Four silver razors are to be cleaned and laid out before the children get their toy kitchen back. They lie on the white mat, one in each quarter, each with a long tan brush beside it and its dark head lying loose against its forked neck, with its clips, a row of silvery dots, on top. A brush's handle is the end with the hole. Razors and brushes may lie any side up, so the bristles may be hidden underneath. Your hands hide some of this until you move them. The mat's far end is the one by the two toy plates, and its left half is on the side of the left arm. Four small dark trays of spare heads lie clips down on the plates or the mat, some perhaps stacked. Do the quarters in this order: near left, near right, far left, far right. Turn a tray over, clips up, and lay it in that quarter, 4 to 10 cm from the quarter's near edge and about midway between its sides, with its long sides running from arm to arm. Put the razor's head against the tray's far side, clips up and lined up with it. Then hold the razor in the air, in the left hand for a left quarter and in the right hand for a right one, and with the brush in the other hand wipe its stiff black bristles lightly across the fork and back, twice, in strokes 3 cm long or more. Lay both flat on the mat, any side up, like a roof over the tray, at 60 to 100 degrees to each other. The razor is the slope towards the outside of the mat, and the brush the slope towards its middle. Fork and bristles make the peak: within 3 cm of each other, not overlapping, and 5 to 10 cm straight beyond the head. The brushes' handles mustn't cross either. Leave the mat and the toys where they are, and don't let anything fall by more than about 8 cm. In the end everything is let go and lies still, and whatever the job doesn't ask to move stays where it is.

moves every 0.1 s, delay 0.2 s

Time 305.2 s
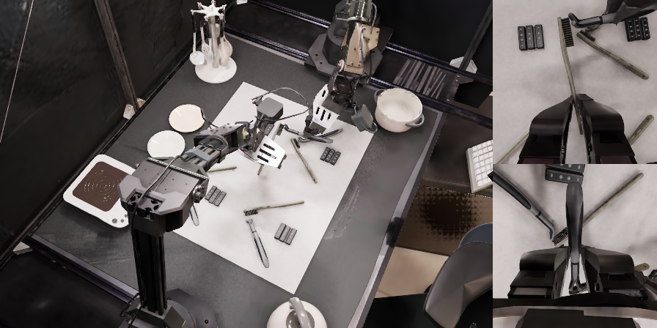C556 R536733427470595493531517593009 L512736414531589535419506558002

L512496517503501499498
L504499515502499499498
L496501512501498499498
L492501501500498500498
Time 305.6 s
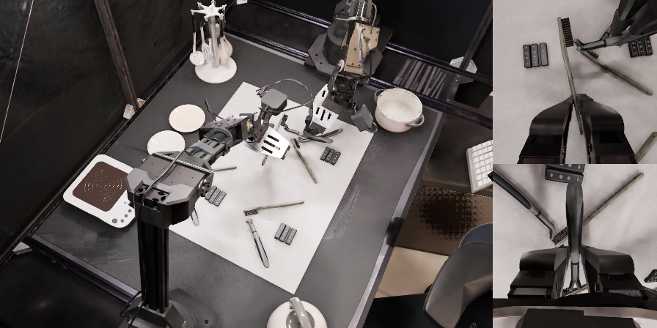C556 R536733427470595493531517594009 L514735421532587537419505558002

L490500491499498500498
L498498486499500500498
L507494486500502500498
L508494490
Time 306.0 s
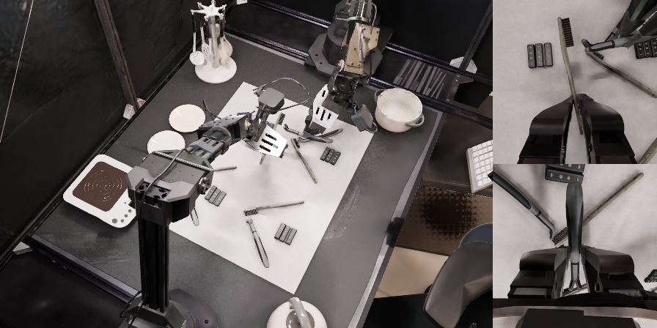C556 R536733427470595493531517593009 L512736420531588537418505557002

L509495492
L503498487
L498500483498501500498
L497500479
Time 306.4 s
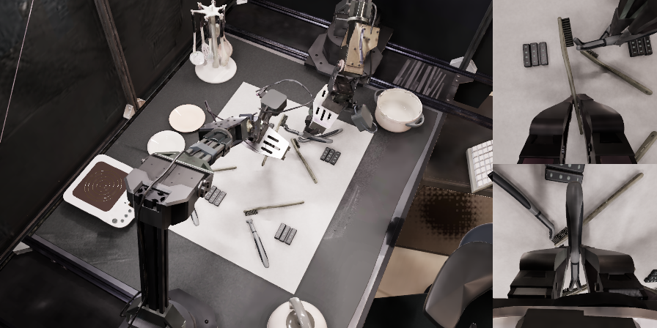C556 R536733427470595492531517593009 L513736418532588537419505558002

L496502476497501501498
L495501475497501501498
L495501475
L492502479498500501498
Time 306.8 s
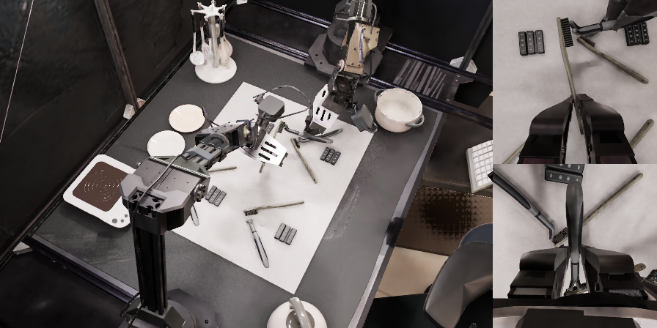C556 R536733427470595492531517593009 L511736413531589534419506558002

L490502486498499501498
L489502490498498501498
L489503492498498501498
L489503493498497501498
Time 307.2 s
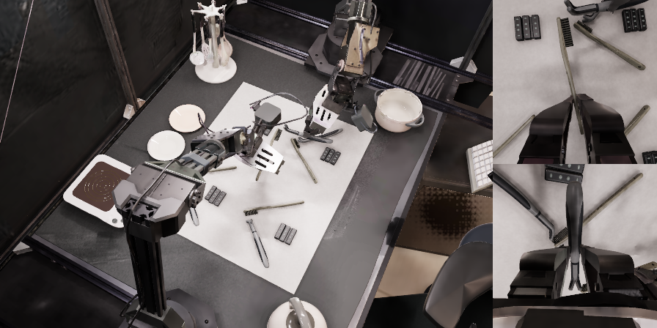C556 R536733427470595492531517593009 L509737408530590533419506558002

L489503493498497501498
L492502493
L495502497
L499504499
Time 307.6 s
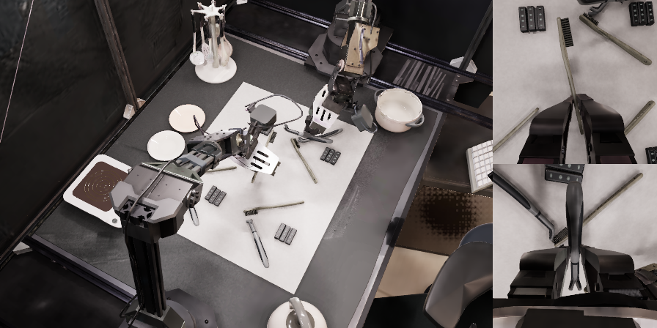C556 R536733427470595492531517593009 L506737408529590532417507556002

L499503499
L499503499
L499503499
L500503498
L499503499
L499503499
L499502498
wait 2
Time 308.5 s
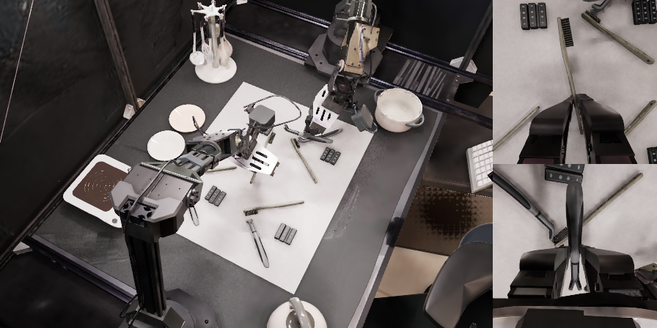C556 R536733427470595492531517593009 L506738408528590532417507555002

hold
L500502498
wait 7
R489500508498500499491 L491500499500500501498
R479501517497500499491 L482502496499500502498
R471504528499497499491 L477502499497496503498
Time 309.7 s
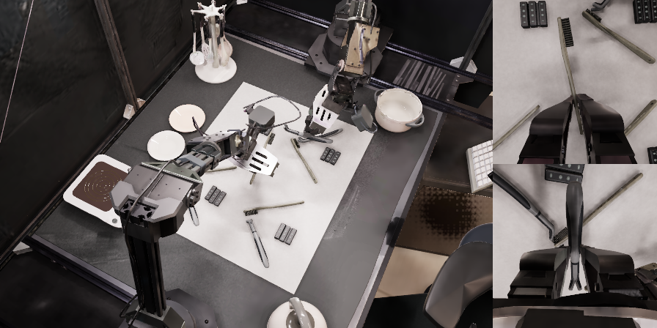C556 R536733427470595492530518594009 L506739407528591531417507555002

R470506533501493499491 L477501503496493503498
R475508533502491499491 L480499506497492503498
R477508533503490500491 L482496510497491502498
R477507533504489500491 L483495511497489501498
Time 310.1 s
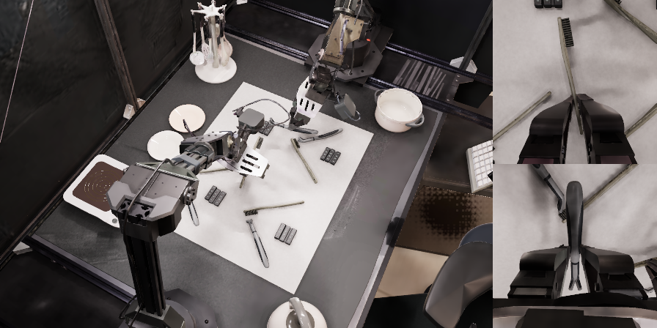C556 R525734436472595489523518596009 L498741406522593528413506549002

R478508534504489500491 L483495512497488501498
R477509534504489499491 L484495512497487501498
R476509534505487499491 L483494513497487501498
R477509533505488499491 L483494512497488501498
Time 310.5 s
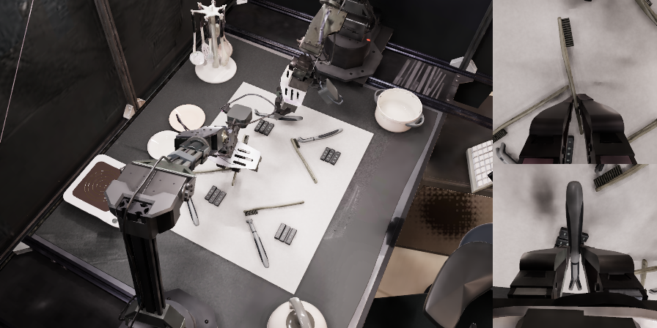C556 R516736447473596489507514599009 L492741408517595526406507534002

R481511531505488499491 L483494513497487501498
R485512527505488499491 L484494513497487501498
R488512523504489498491 L485494512498489500498
R494512518504493498491 L489495511499493500498
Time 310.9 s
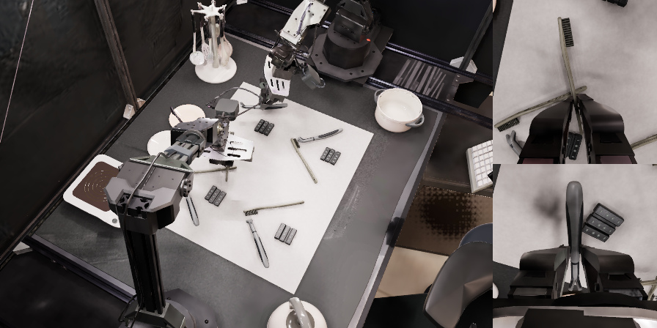C556 R508738456475596490490508599009 L486740411512597523402507518002

R498514512504494497491 L490494512500491500498
R501515507505493497491 L491493514500489499498
R501515505505493497491 L492493514500489499498
R501511503504495498491 L493493513500491499498
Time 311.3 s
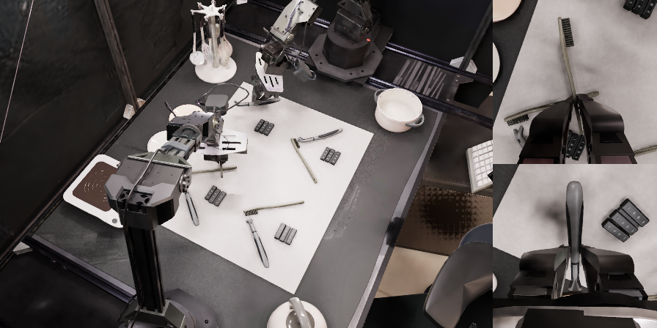C556 R505741460477597491480504598009 L482740413509597522401508506002

R500509502503497498491 L496495509501496500498
R500510501503499498491 L498494507
R500510501503499498491 L499495506
R500510501502499498491 L499495505
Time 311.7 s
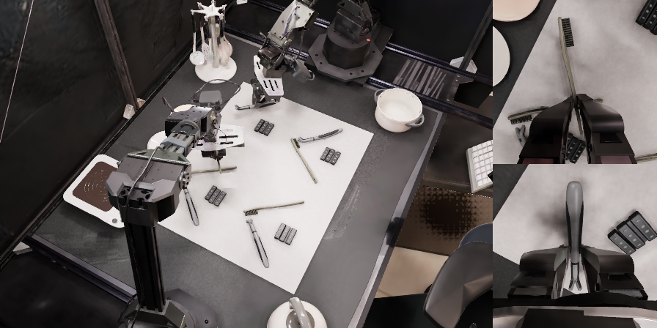C556 R505744460480598494476501597009 L481740415508597521400509499002

R501508501 L500494506
R500505500 L500494506
R500503500 L500495505
R500502501 L500497503
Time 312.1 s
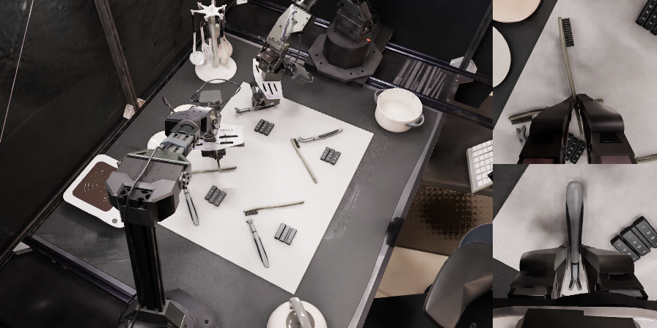C556 R505746461481598495475500597009 L481739416508597522400509499002

R501502501 L500498502
hold
R500502501
hold
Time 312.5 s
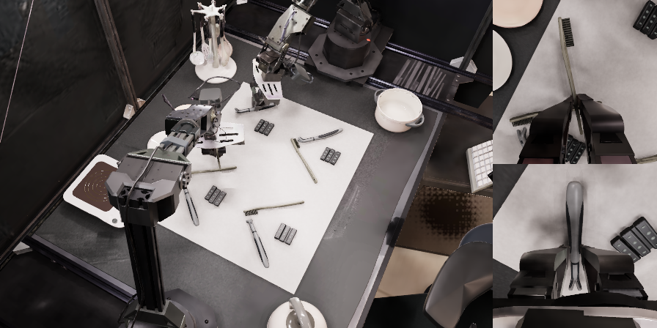C556 R506746461481598495475500597009 L481739416508597523400509499002

hold
hold
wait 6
R500500500500500500514
R501500501501500499513
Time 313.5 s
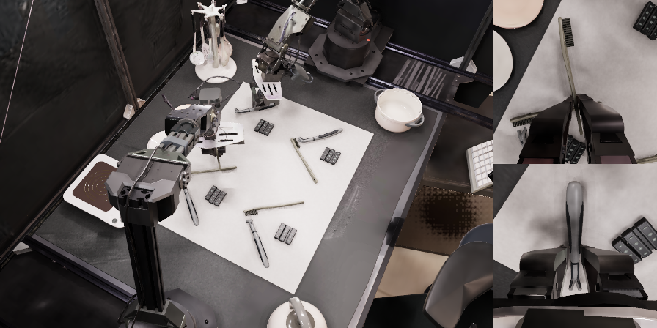C556 R505747461482598495475500597009 L481739416508597523400509499002

R500500499500500500510
hold
hold
hold
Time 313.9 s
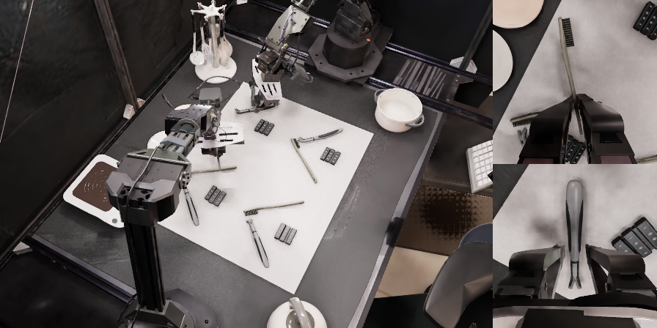C556 R505746461482598495475500597021 L481738416508597523400509499002

hold
R502494502499500501500 L507501505499501503498
R503489503498500502500 L514501511499502506498
R503484502497500503500 L523503520499498506498
R504483503497500504500 L530503526500494506498
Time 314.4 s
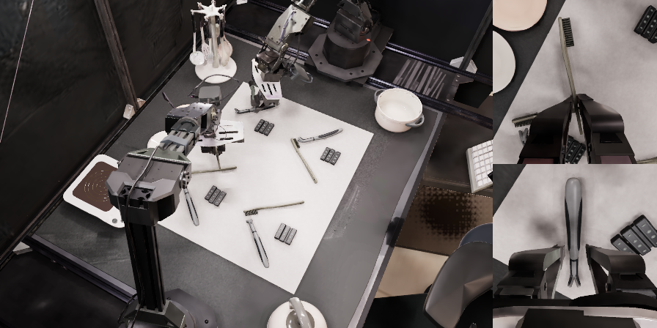C556 R505745460480598494475501597021 L481738419505597523400506498002

R504485503498499503500 L527503525500493504499
R503493502 L524504523501493503498
R502500501 L519505522501493502498
R502504501 L517505519501494501498
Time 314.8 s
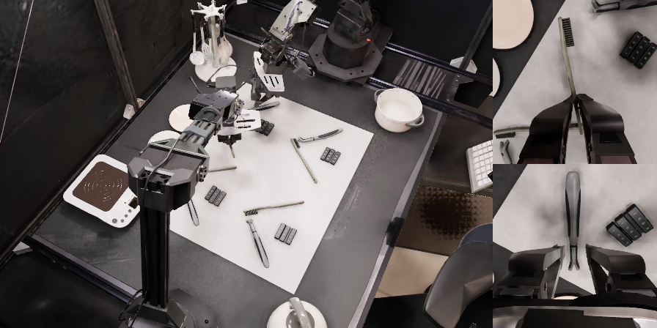C556 R505739460476597491475503597021 L489738428498597523401501487002

R502504501 L514504514501496501498
R502504501 L510507509500497500498
R502503501 L509511505
R502502501 L506511504499499500499
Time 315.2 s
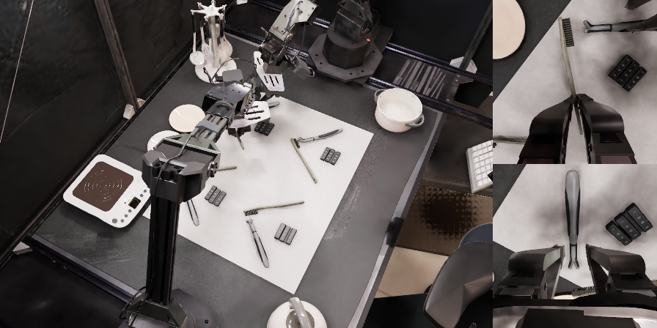C556 R505740460476597491475503597021 L493740433496597524402501480002

R502502501 L507507502
R502502501 L506507501
R502501501 L505508500499500500498
R502501501 L505509499498501501498
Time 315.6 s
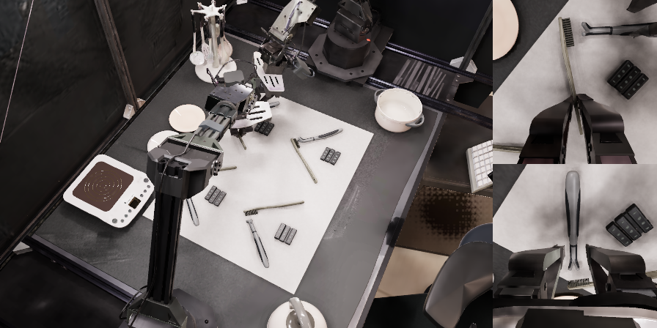C556 R505740460476597491475503597021 L494743435496597523402501478002

R502502501 L504508499
R501502501 L504506499
L504503499
L504501499
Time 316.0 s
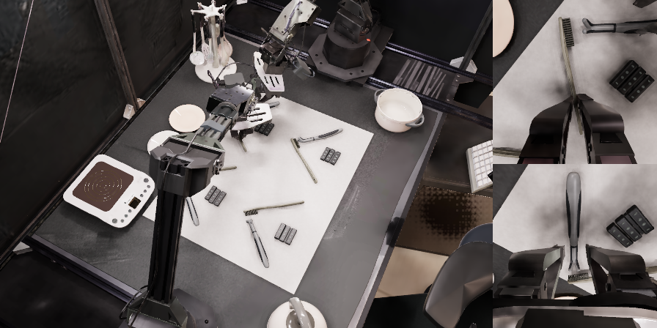C556 R505740461477597491475503597021 L494746435495597522403500477002

L506500499
L505501499
L505500499
L504500499
L503501498
hold
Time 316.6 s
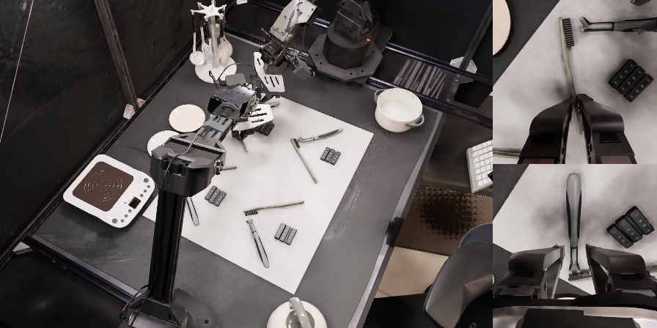C556 R505741461477597491475503597021 L495746435495597522402500478002

hold
hold
hold
L499501500500499500514
L499500500500499500513
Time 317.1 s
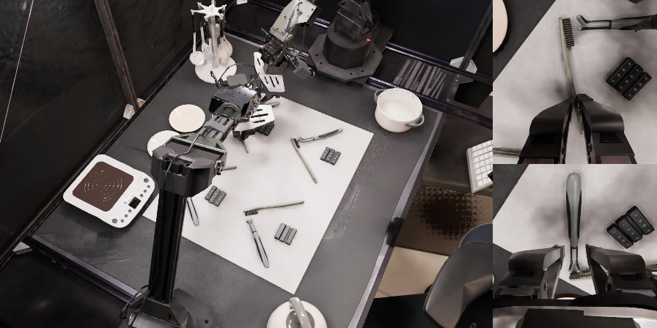C556 R505741461477597491475503597021 L495746434495597522402500479002

L500500500500500500509
hold
hold
hold
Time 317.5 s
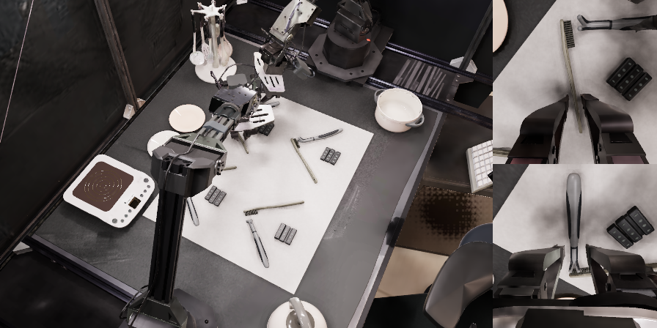C556 R505741461477597491475503597021 L495746434495597522402500478013

L498491500501500499500
L497481500503500499500
L484475499504497499500
L470471499504494498500
L470479499503494499500
L464483498502492499500
L462485496502492499500
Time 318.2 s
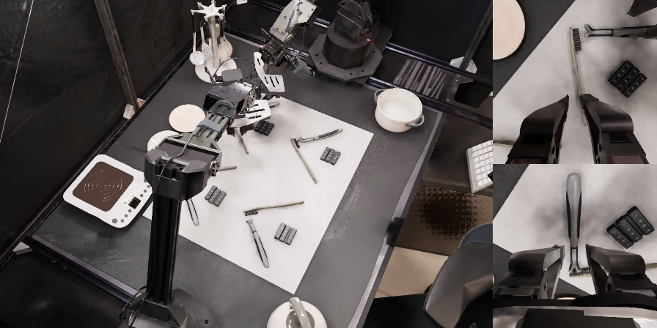C556 R505741461477597491475503597021 L490739435495597525403502475013

L461484496502491499500
L458484495501491499500
L459485494501491499500
L462486494501492499500
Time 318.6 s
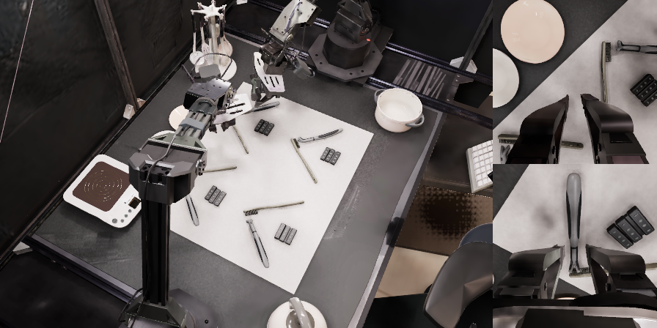C556 R505741461477597491475503597021 L478735434494596526406503466013

L473489495501494500500
L479489495501495500500
L482489495501496500500
L482490495501496499500
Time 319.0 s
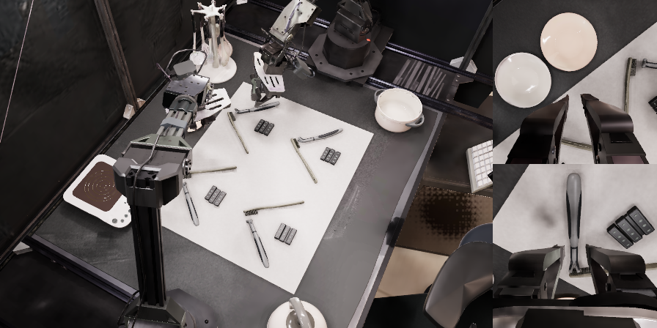C556 R505741461477597491475503597021 L468732433492596526409503459013

L482490495501496499500
L485491495501497500500
L489492496
L490494496500498500500
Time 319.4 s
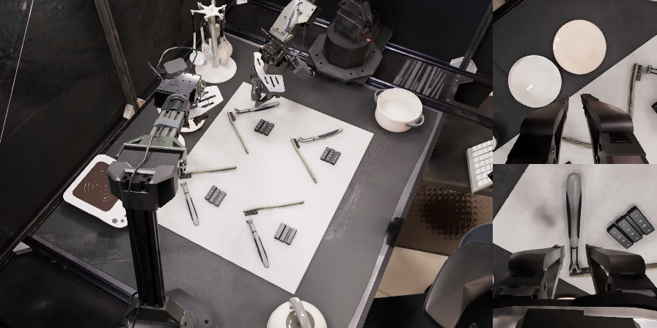C556 R505741461477597491475503597021 L463729433491596527410504456013

L492498498
L494502499
L496504500
L497503500
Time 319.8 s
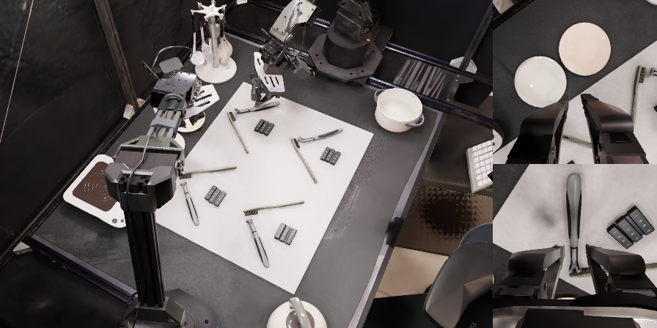C556 R505741461477597491475503597021 L462729432491596527411504455013

L497503499
L497503498
L497503498
L496503498
L497503498
L497503498
L498503498
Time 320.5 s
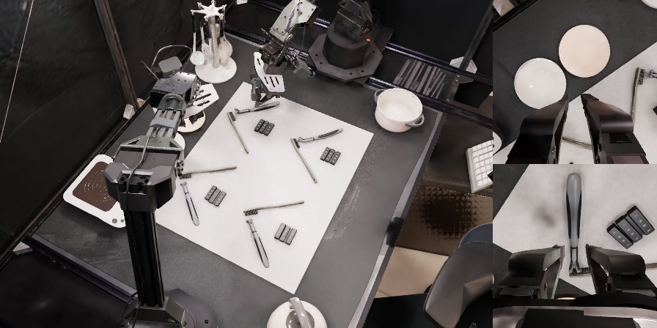C556 R505741461477597491475503597021 L461729433491596528411505455013

hold
hold
hold
hold
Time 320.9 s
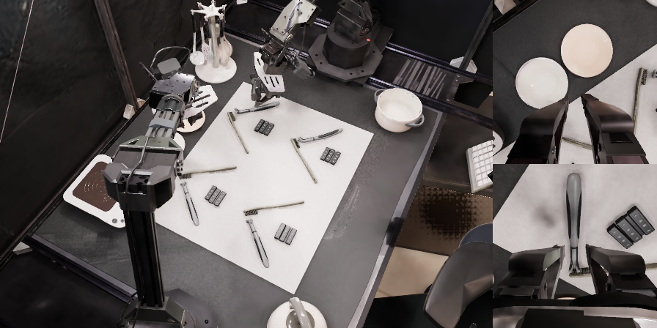C556 R505741461477597491475503597021 L461729432491596527411504455013

R507486502497499503500
R513472504494498506500
R518455505490497511500
R521449506488497514500
R514466502491497509500
R505487498496498503500
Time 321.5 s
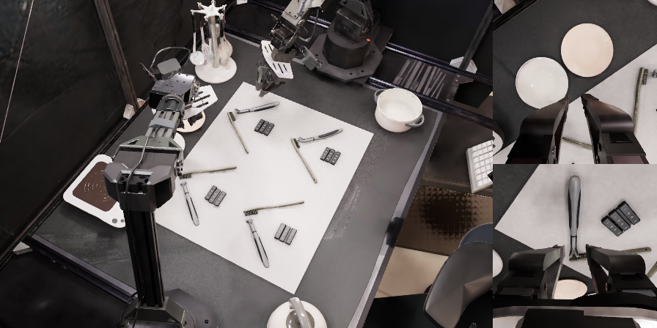C556 R510727463466592481472510596021 L461729432491596527411504455013

R500499497
R499501498
R500501498
R500500499
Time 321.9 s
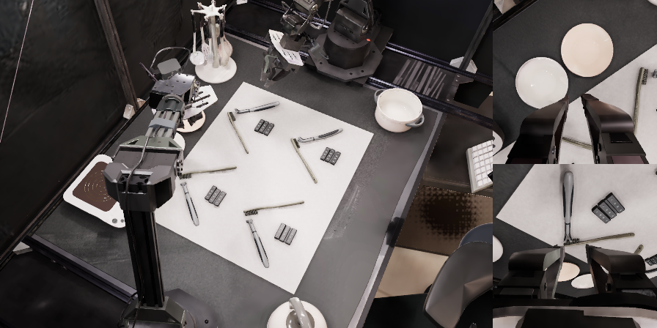C556 R511724462463590477470512595021 L461730432491596527411504455013

hold
hold
hold
hold
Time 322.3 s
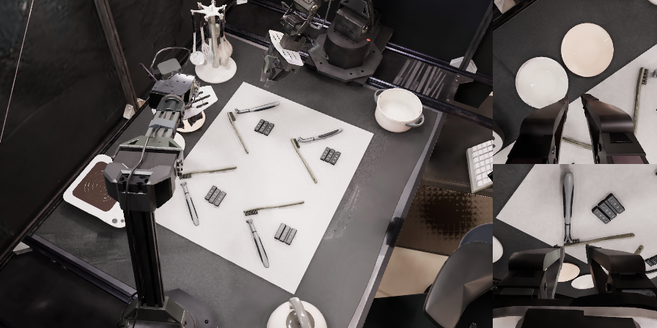C556 R511724462463590477471512595021 L461730432491596527411504455013

R499499499
R499499498
R499498498
hold
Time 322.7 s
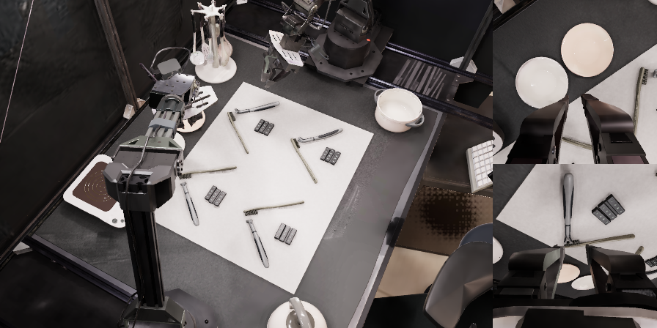C556 R511724462464590477471512595021 L461730432491596527411504455013

hold
hold
hold
hold
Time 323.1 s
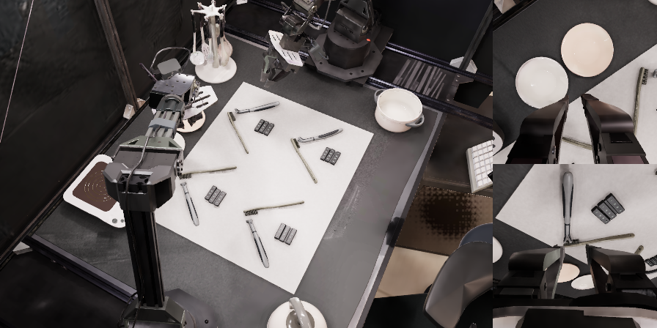C556 R511724462463590477471512595021 L461730432491596527411504455013

done
